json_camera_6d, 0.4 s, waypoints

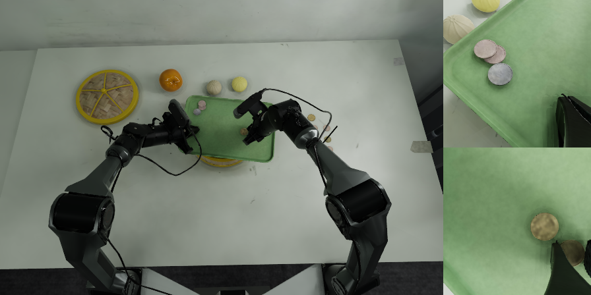R 104 -52 906, -20 13 97, 72 -65 24, 22. L -83 -54 912, 65 -13 75, 53 79 -32, 0. Camera 912, -2 -36 -93
{"right": {"position": [0.104, -0.052, 0.906], "rotation": [-0.662, -0.749, -0.033, 0.723, -0.650, 0.236], "gripper": 0.022}, "left": {"position": [-0.083, -0.054, 0.912], "rotation": [0.547, -0.598, -0.586, 0.525, 0.790, -0.316], "gripper": 0.000}}

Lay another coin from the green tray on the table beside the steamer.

{"right": {"position": [0.104, -0.066, 0.869], "rotation": [-0.654, -0.756, -0.026, 0.731, -0.640, 0.236], "gripper": 0.019}, "left": {"position": [-0.083, -0.054, 0.912], "rotation": [0.547, -0.597, -0.587, 0.522, 0.791, -0.319], "gripper": 0.000}}
